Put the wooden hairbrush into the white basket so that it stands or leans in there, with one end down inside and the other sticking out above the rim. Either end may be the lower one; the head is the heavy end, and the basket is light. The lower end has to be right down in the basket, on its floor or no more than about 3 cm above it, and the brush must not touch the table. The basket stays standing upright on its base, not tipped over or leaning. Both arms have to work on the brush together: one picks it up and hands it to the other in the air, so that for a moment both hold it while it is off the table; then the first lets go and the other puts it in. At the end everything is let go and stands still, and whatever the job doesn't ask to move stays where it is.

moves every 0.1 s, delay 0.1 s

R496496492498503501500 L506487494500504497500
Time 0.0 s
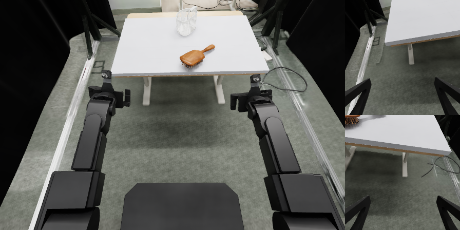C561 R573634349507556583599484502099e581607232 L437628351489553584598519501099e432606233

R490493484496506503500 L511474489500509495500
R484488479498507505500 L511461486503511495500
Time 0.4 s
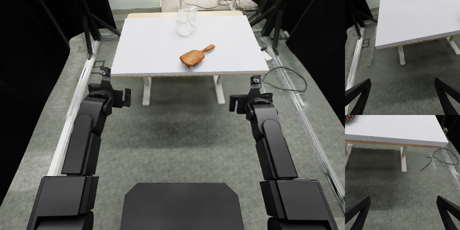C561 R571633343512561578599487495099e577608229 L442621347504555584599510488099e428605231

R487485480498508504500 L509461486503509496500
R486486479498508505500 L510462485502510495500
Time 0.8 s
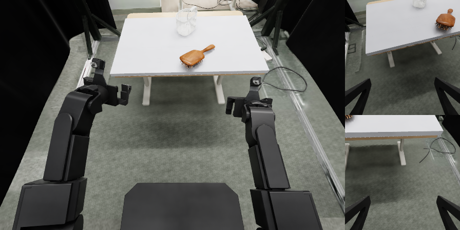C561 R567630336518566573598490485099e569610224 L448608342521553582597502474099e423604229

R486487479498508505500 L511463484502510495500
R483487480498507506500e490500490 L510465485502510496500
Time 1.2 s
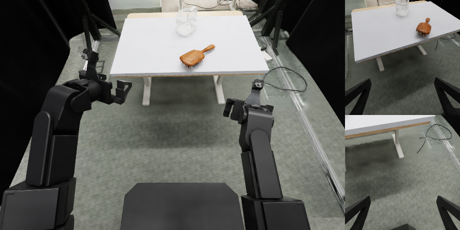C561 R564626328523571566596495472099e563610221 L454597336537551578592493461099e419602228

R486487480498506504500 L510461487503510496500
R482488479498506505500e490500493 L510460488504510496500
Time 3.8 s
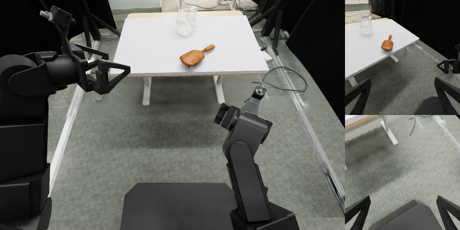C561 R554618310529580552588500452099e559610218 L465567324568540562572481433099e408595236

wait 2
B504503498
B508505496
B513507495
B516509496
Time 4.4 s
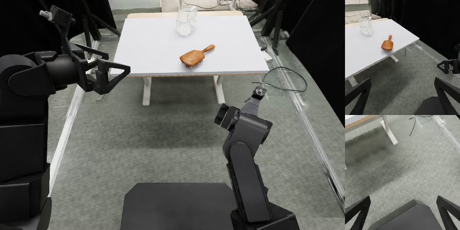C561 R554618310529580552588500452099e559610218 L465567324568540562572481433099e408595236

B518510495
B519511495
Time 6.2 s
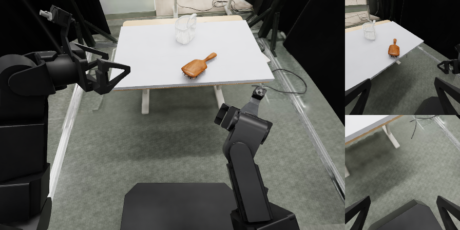C561 R554618310529580552588500452099e559610218 L465567324568540562572481433099e408595236

B519511495
B519511495
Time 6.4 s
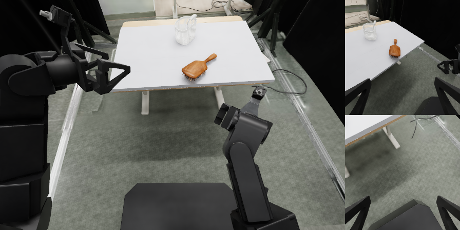C561 R554618310529580552588500452099e559610218 L465567324568540562572481433099e408595236

B518511495
B518511495
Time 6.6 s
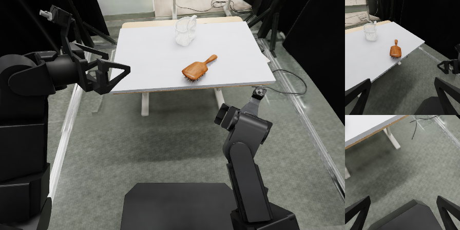C561 R554618310529580552588500452099e559610218 L465567324568540562572481433099e408595236

B518510495
B518510495
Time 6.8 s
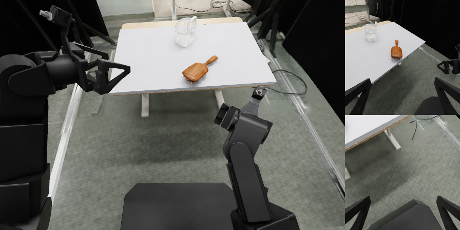C561 R554618310529580552588500452099e559610218 L465567324568540562572481433099e408595236

B518510495
B519510495
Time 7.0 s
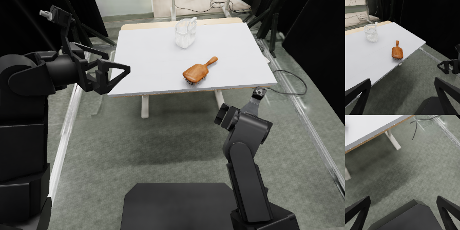C561 R554618310529580552588500452099e559610218 L465567324568540562572481433099e408595236

B519510495
B519511495
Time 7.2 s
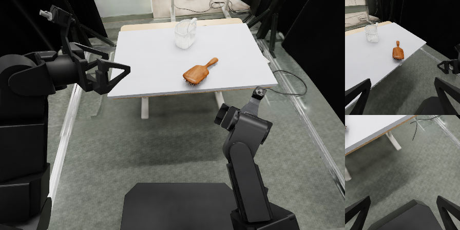C561 R554618310529580552588500452099e559610218 L465567324568540562572481433099e408595236

B518511495
B518511495
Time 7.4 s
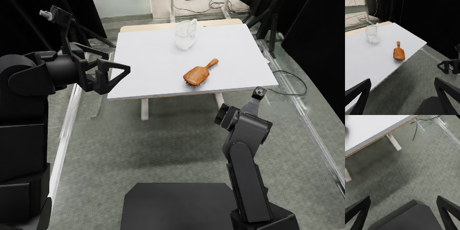C561 R554618310529580552588500452099e559610218 L465567324568540562572481433099e408595236

B518511495
B518510495
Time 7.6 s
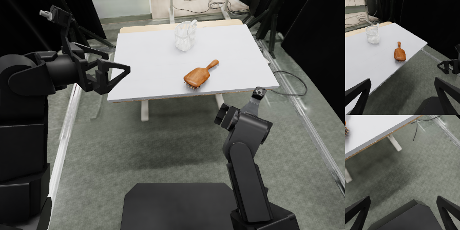C561 R554618310529580552588500452099e559610218 L465567324568540562572481433099e408595236

B518510495
B519510495
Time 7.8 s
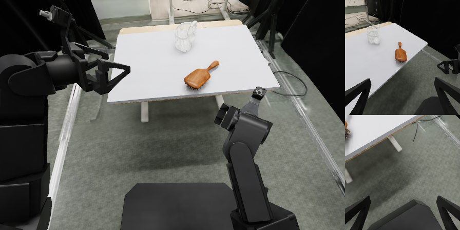C561 R554618310529580552588500452099e559610218 L465567324568540562572481433099e408595236

B519510495
B519511495
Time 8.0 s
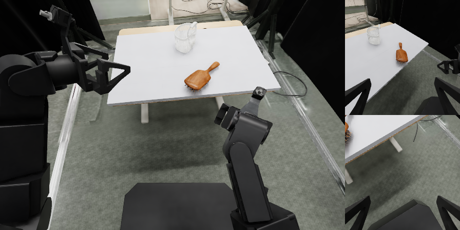C561 R554618310529580552588500452099e559610218 L465567324568540562572481433099e408595236

B518511495
B518511495
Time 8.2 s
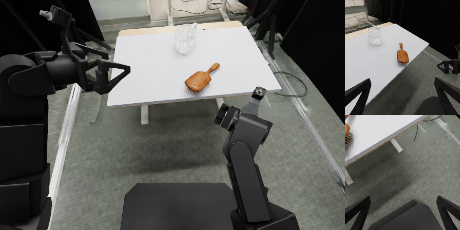C561 R554618310529580552588500452099e559610218 L465567324568540562572481433099e408595236

B518511495
B518510495
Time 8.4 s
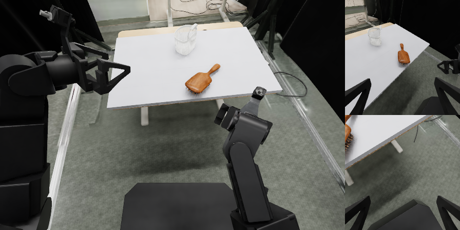C561 R554618310529580552588500452099e559610218 L465567324568540562572481433099e408595236

B518510495
B518510495
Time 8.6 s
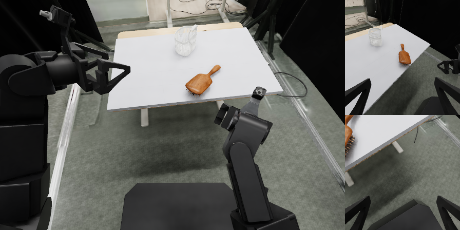C561 R554618310529580552588500452099e559610218 L465567324568540562572481433099e408595236

B518510495
B519511495
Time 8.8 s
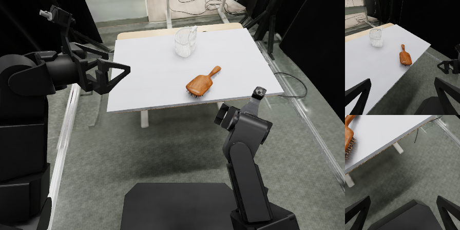C561 R554618310529580552588500452099e559610218 L465567324568540562572481433099e408595236

B519511495
B519511495
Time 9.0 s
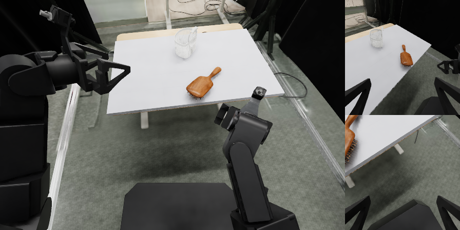C561 R554618310529580552588500452099e559610218 L465567324568540562572481433099e408595236

B519511495
B518511495
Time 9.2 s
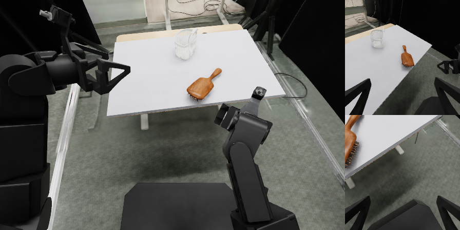C561 R554618310529580552588500452099e559610218 L465567324568540562572481433099e408595236

B518510495
B518510495
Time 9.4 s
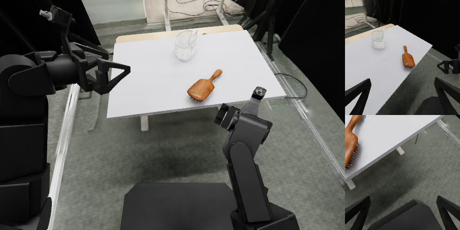C561 R554618310529580552588500452099e559610218 L465567324568540562572481433099e408595236

B518510495
B518510495
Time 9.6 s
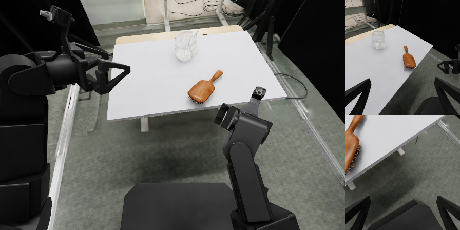C561 R554618310529580552588500452099e559610218 L465567324568540562572481433099e408595236

B518511495
B518511495
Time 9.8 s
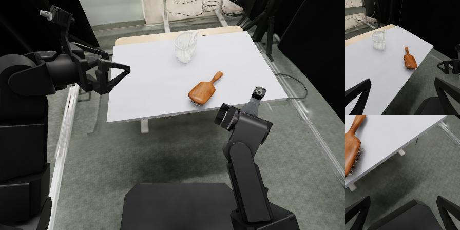C561 R554618310529580552588500452099e559610218 L465567324568540562572481433099e408595236

B518511495
B519511495
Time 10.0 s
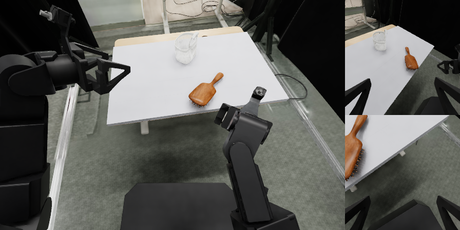C561 R554618310529580552588500452099e559610218 L465567324568540562572481433099e408595236

B519511495
B519511495
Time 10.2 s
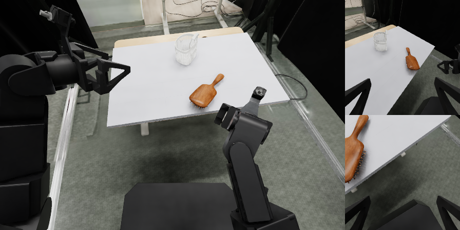C561 R554618310529580552588500452099e559610218 L465567324568540562572481433099e408595236

B519511495
B518510495
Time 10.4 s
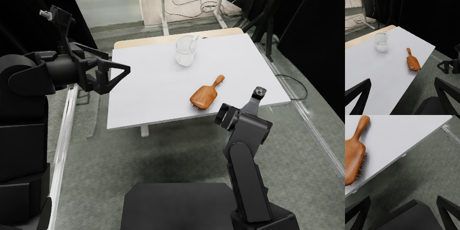C561 R554618310529580552588500452099e559610218 L465567324568540562572481433099e408595236

B518510495
B518510495
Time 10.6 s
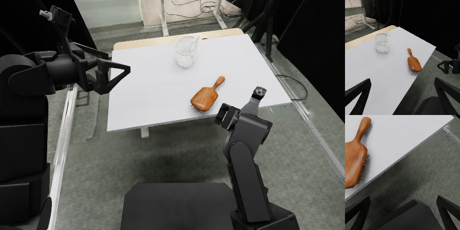C561 R554618310529580552588500452099e559610218 L465567324568540562572481433099e408595236

B518510495
B518511495
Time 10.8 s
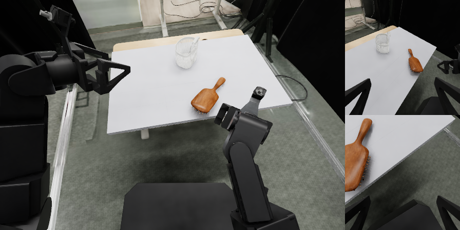C561 R554618310529580552588500452099e559610218 L465567324568540562572481433099e408595236

B518511495
B518511495
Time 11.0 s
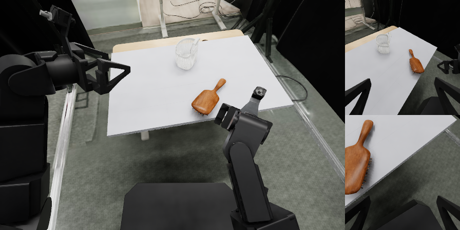C561 R554618310529580552588500452099e559610218 L465567324568540562572481433099e408595236

B518511495
B518511495
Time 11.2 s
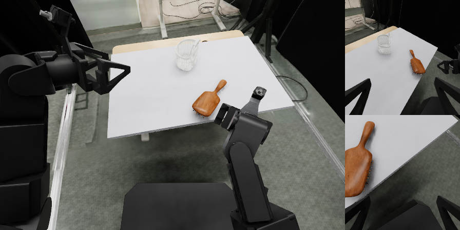C561 R554618310529580552588500452099e559610218 L465567324568540562572481433099e408595236

B518510495
B518510495
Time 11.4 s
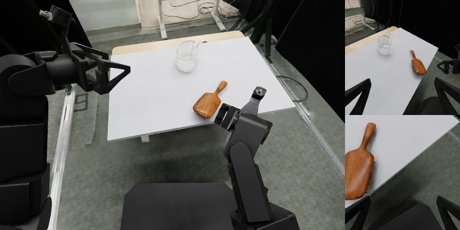C561 R554618310529580552588500452099e559610218 L465567324568540562572481433099e408595236

B519510495
B519511495
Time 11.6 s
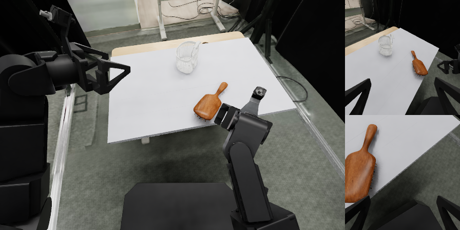C561 R554618310529580552588500452099e559610218 L465567324568540562572481433099e408595236

B519511495
B518511495
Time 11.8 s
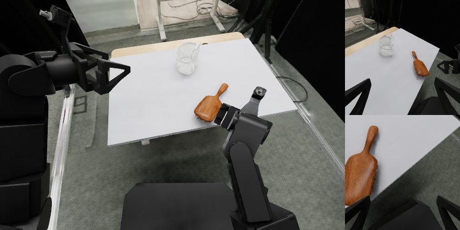C561 R554618310529580552588500452099e559610218 L465567324568540562572481433099e408595236

B518511495
B518511495
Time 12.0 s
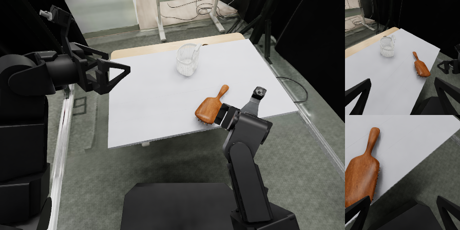C561 R554618310529580552588500452099e559610218 L465567324568540562572481433099e408595236

B518511495
B518511495
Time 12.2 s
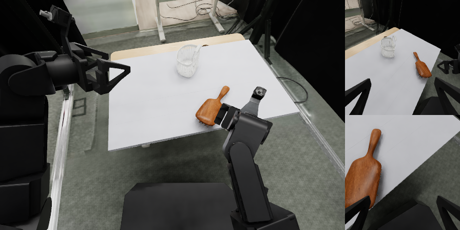C561 R554618310529580552588500452099e559610218 L465567324568540562572481433099e408595236

B518510495
B518510495
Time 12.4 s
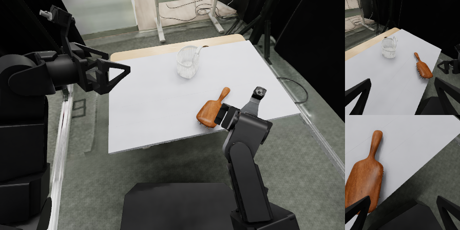C561 R554618310529580552588500452099e559610218 L465567324568540562572481433099e408595236

B518510495
B518511495
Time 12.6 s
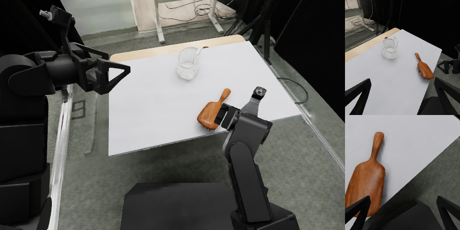C561 R554618310529580552588500452099e559610218 L465567324568540562572481433099e408595236

B518511495
B519511495
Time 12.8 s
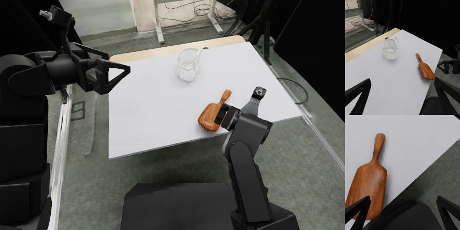C561 R554618310529580552588500452099e559610218 L465567324568540562572481433099e408595236

B519511495
B519511495
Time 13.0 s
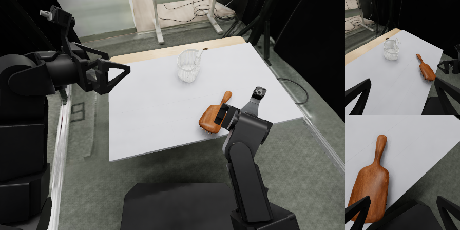C561 R554618310529580552588500452099e559610218 L465567324568540562572481433099e408595236

B518511495
B518511494
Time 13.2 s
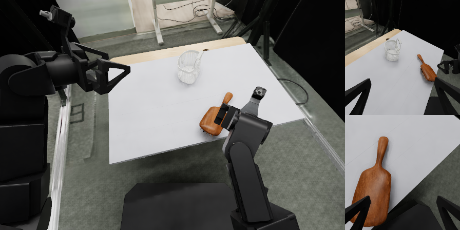C561 R554618310529580552588500452099e559610218 L465567324568540562572481433099e408595236

B518510495
B518510495
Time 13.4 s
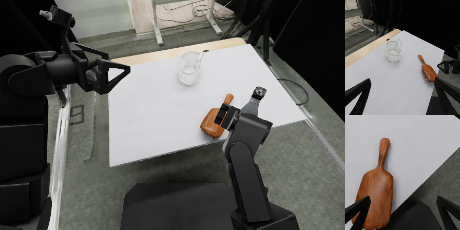C561 R554618310529580552588500452099e559610218 L465567324568540562572481433099e408595236

B518510495
B518511495
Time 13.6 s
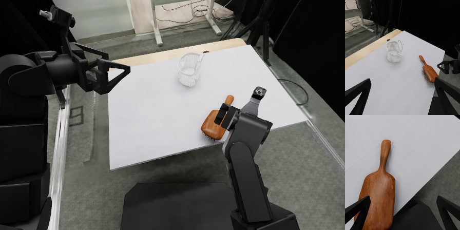C561 R554618310529580552588500452099e559610218 L465567324568540562572481433099e408595236

B518511495
B518511495
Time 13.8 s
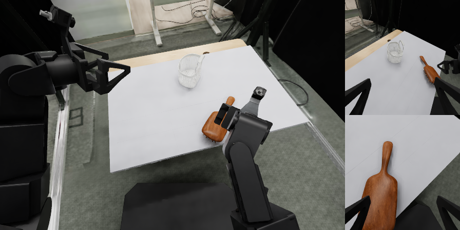C561 R554618310529580552588500452099e559610218 L465567324568540562572481433099e408595236

B518511495
B518511495
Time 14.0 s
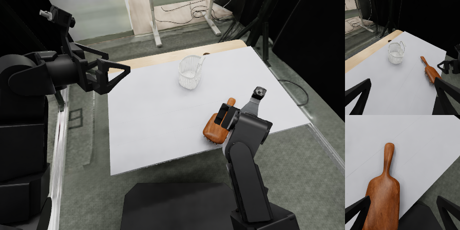C561 R554618310529580552588500452099e559610218 L465567324568540562572481433099e408595236

B518511495
B518511495
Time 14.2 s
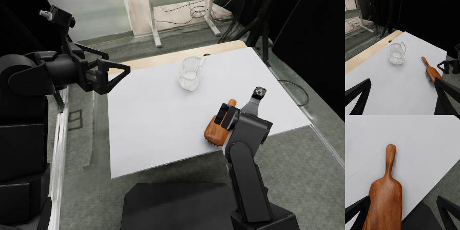C561 R554618310529580552588500452099e559610218 L465567324568540562572481433099e408595236

B518511495
B518511495
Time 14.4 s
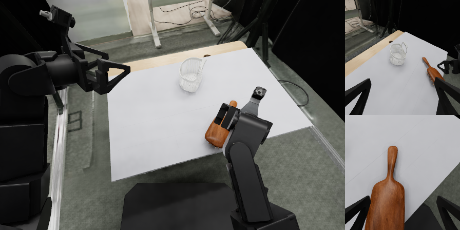C561 R554618310529580552588500452099e559610218 L465567324568540562572481433099e408595236

B519510495
B519510495
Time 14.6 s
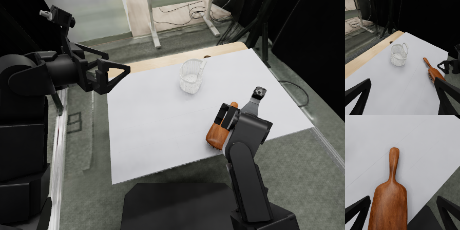C561 R554618310529580552588500452099e559610218 L465567324568540562572481433099e408595236

B519510495
B514508496
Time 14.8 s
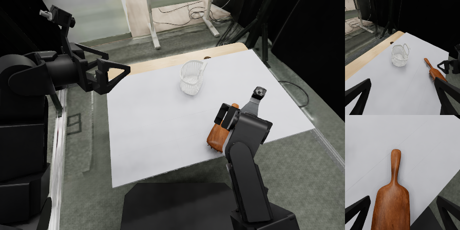C561 R554618310529580552588500452099e559610218 L465567324568540562572481433099e408595236

B509506498
B505504499
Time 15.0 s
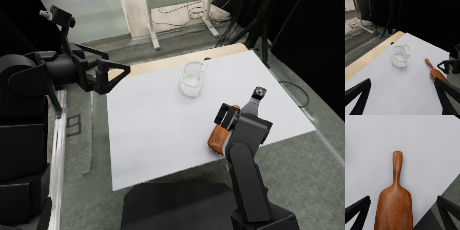C561 R554618310529580552588500452099e559610217 L465567324568540562572481433099e408595236

hold
hold
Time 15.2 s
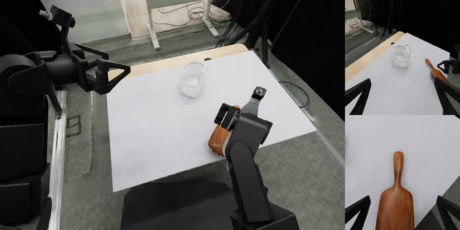C561 R554618310529580552588500452099e559610218 L465567324568540562572481433099e408595236

hold
hold
R501510509496500502475
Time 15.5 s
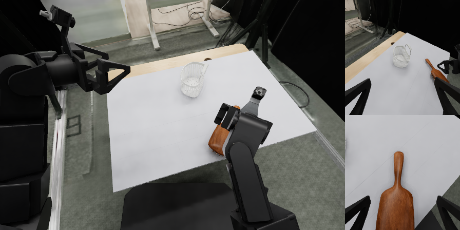C561 R554618310529580552588500452099e559610218 L465567324568540562572481433099e408595236

R502521517492501504475
R506529525491502504461
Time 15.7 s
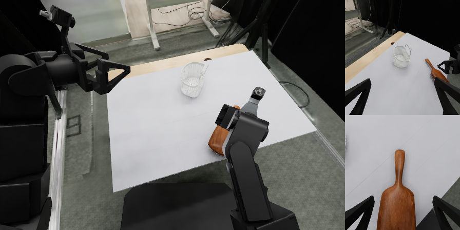C561 R553620311527582550588501452080e559610219 L465567324568540562572481433099e408595236

R508531524492502503476
R508530519492502502487
